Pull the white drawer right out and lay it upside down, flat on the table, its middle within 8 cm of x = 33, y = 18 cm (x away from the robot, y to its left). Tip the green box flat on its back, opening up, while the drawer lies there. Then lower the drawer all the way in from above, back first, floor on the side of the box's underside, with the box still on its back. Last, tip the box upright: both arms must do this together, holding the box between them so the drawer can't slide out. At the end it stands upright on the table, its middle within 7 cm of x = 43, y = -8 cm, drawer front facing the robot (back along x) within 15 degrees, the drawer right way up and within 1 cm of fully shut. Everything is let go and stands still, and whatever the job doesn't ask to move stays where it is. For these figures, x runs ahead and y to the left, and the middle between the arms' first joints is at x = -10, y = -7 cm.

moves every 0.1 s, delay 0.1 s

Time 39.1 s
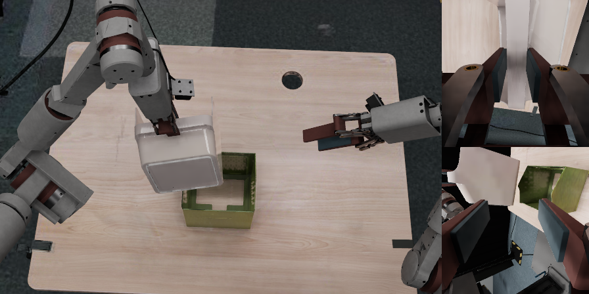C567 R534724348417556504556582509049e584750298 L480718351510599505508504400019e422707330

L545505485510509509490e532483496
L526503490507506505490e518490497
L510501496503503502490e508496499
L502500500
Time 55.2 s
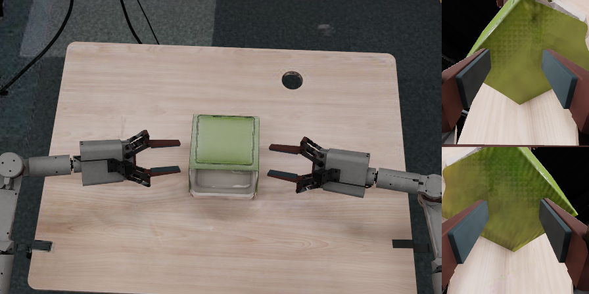C567 R522778362405521525503430571050e608772256 L474778364597520517498570429051e394775264

R524472501 L476472501
R524472501 L476472501
R514484501 L486485501
R503497501 L497497501
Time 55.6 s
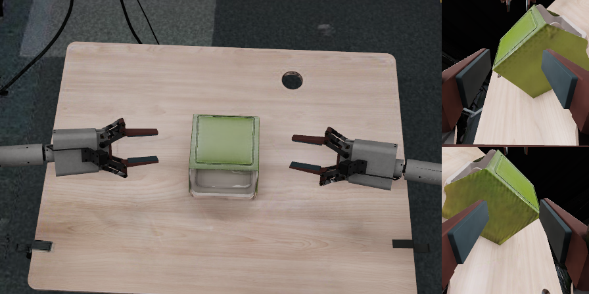C567 R532767362405520525504429571050e614770257 L464766364597520517498571429051e388773266

L501500501
L502500500
L500500500
L500500500
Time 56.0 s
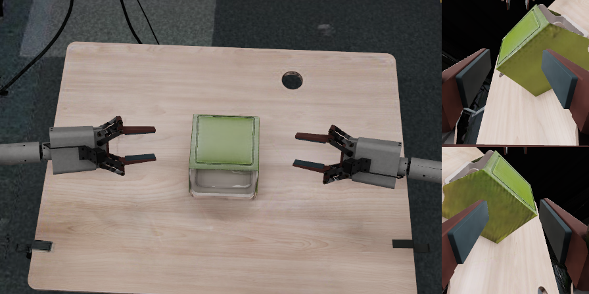C567 R532766362405520526504429570050e615769257 L464766365596520517498571429051e388773267

hold
hold
hold
hold
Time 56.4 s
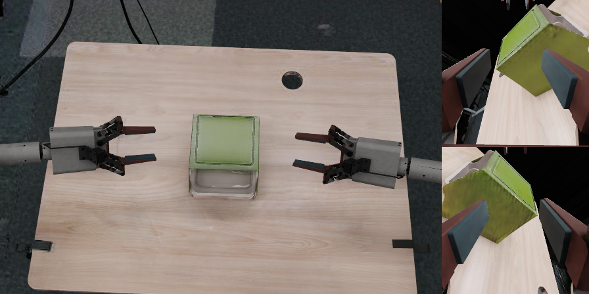C567 R532766362405520526504429570050e615769257 L464766365596520517498571429051e388773267

hold
hold
hold
hold
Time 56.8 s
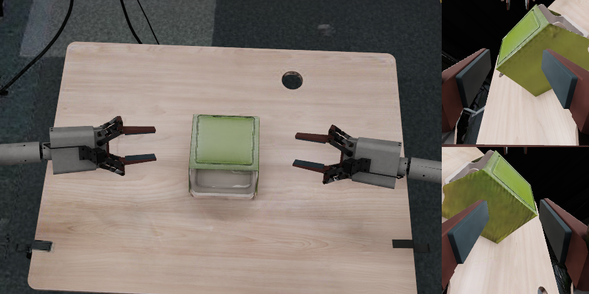C567 R532766362405520526504429570050e615769257 L464766365596520517498571429051e388773267

hold
hold
hold
hold
